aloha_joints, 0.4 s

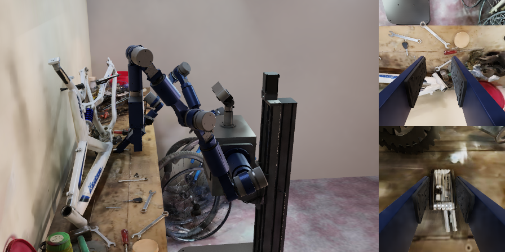R joints -113 -54 144 -124 94 61 81, 555 -321 18, 69 1 -72, 1 -100 -1, 33. L joints -67 84 125 -13 -15 -143 23, 439 391 329, 0 0 -100, 0 100 0, 33. Torso joints 385. Base. Head 0 42. Camera 402 1659 855, -10 -93 -34, -99 10 0
[-1.164, 1.471, 2.184, -0.228, -0.256, -2.502, 0.399, 0.38, -1.976, -0.950, 2.511, -2.164, 1.639, 1.063, 1.421, 0.38, 0.385, 0.000, 0.000, 0.000, 0.000, 0.731]

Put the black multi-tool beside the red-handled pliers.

[-1.164, 1.471, 2.184, -0.228, -0.256, -2.502, 0.399, 0.36, -1.951, -0.947, 2.515, -2.185, 1.671, 1.073, 1.420, 0.00, 0.385, 0.000, 0.000, 0.000, 0.000, 0.730]
